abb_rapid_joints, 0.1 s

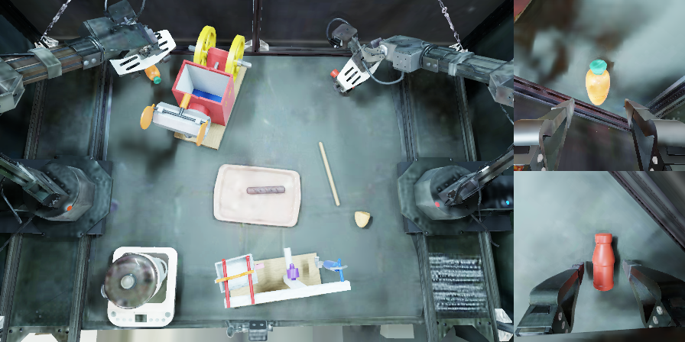R joints -59 13 29 7 33 -17, 331 -249 21, 19 18 -96, 68 -73 0, 52. L joints 51 9 25 28 52 -89, 338 285 78, 32 22 -92, -54 84 1, 53. Camera -122 33 850, 22 -4 -97, -1 -100 4
T_ROB_R: MoveAbsJ [-59.3,12.8,29.1,7.3,32.8,-16.9], vmax, fine, tool0;
T_ROB_R: g_MoveTo 51.9;
T_ROB_L: MoveAbsJ [50.9,9.4,24.5,28.2,52.4,-88.9], vmax, fine, tool0;
T_ROB_L: g_MoveTo 53.5;

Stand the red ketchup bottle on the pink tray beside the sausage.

T_ROB_R: MoveAbsJ [-59.3,13.2,29.0,7.3,32.9,-16.9], vmax, fine, tool0;
T_ROB_R: g_MoveTo 52.0;
T_ROB_L: g_MoveTo 54.6;
